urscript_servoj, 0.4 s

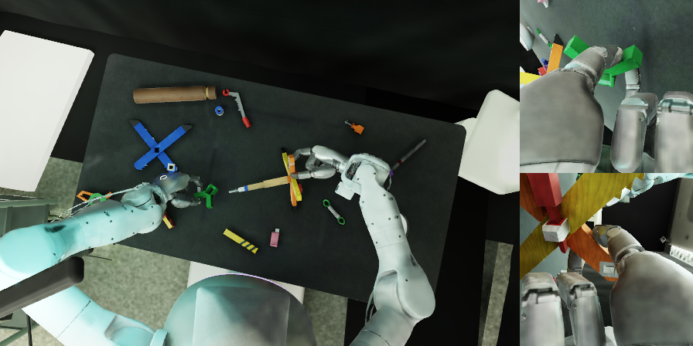R joints 58 -37 27 62 -54 44 -1, 452 -71 112, -54 82 -22, -68 -27 68, 24, tips -48 -80 198, -45 -112 198, -27 -79 96, -7 -82 91, 12 -87 82. L joints 116 -57 -67 111 -44 -19 -6, 337 188 56, -26 -55 -80, 86 24 -45, 11, tips -46 84 191, -47 106 192, -26 78 96, -7 82 92, 11 86 82. Camera 381 10 1287, 4 1 -100, 16 -99 0
servoj([1.0053, -0.6383, 0.4713, 1.0873, -0.9387, 0.7732, -0.0208]) # right
rq_move(192) # right
set_thumb([-0.048, -0.080, 0.198]) # right
set_index([-0.045, -0.112, 0.198]) # right
set_middle([-0.027, -0.079, 0.096]) # right
set_ring([-0.007, -0.082, 0.091]) # right
set_little([0.012, -0.087, 0.082]) # right
servoj([2.0253, -0.9907, -1.1752, 1.9358, -0.7700, -0.3314, -0.0993]) # left
rq_move(225) # left
set_thumb([-0.046, 0.084, 0.191]) # left
set_index([-0.047, 0.106, 0.192]) # left
set_middle([-0.026, 0.078, 0.096]) # left
set_ring([-0.007, 0.082, 0.092]) # left
set_little([0.011, 0.086, 0.082]) # left

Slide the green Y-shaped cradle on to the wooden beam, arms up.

rq_move(255) # right
set_thumb([-0.048, -0.080, 0.197]) # right
set_index([-0.045, -0.111, 0.198]) # right
servoj([1.9978, -1.0365, -1.1008, 1.9309, -0.5207, -0.2801, -0.1750]) # left
rq_move(255) # left
set_middle([-0.026, 0.078, 0.097]) # left
